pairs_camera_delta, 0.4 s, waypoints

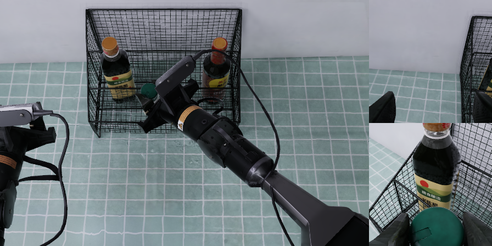R -72 -64 873, -60 -41 69, 73 -63 26, 40. L -295 -20 758, -8 -65 76, 100 -8 4, 59. Camera 1033, 0 -38 -93

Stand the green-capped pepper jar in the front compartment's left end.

R: position x=-90 y=-13 z=+13 rotation rx=-0.6 ry=-1.5 rz=-4.6 grip=-40 | L: position x=+0 y=+0 z=+0 rotation rx=-0.1 ry=+0.0 rz=+0.0 grip=+1
